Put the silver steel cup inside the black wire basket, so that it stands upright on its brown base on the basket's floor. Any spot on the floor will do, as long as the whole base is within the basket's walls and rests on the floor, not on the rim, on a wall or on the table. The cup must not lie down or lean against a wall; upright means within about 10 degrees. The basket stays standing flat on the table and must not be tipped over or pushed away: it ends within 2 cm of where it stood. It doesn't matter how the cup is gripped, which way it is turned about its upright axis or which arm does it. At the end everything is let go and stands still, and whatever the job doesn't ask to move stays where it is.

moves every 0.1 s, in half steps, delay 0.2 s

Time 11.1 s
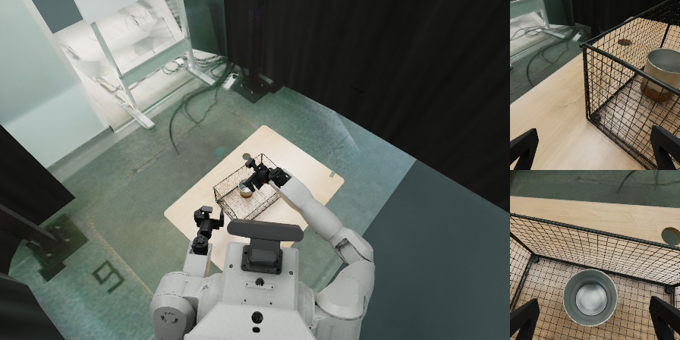C558 R499807429442570542559500581089e603790329 L457819395513534593599500487090e443810236

hold
hold
hold
hold
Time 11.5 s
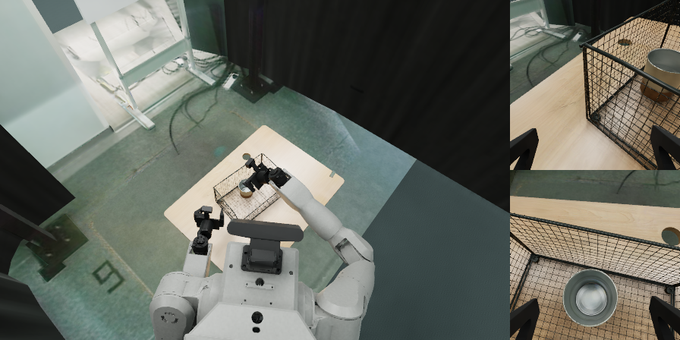C558 R499807429442570542559500581089e603790329 L457819395513534593599500487090e443810236

hold
hold
hold
hold
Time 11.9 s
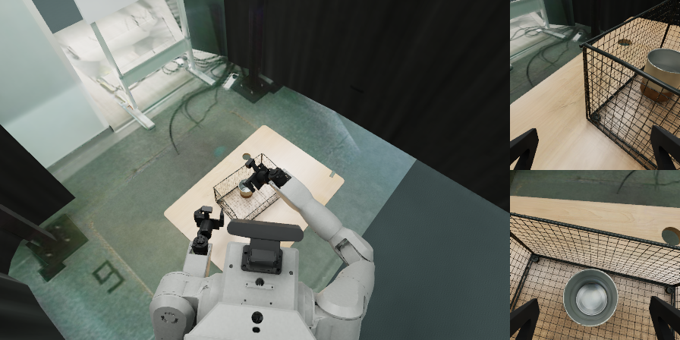C558 R499807429442570542559500581089e603790329 L457819395513534593599500487090e443810236

hold
hold
hold
hold
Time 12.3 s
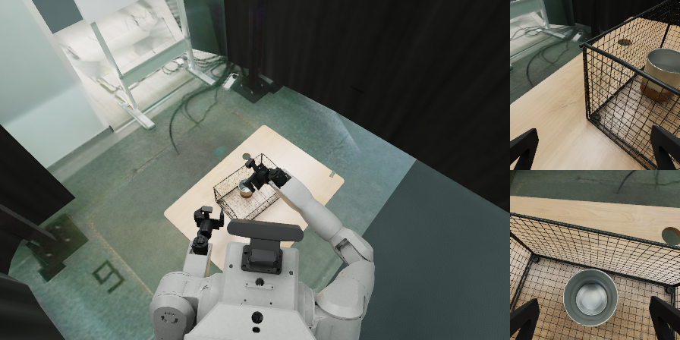C558 R499807429442570542559500581089e603790329 L457819395513534593599500487090e443810236

done
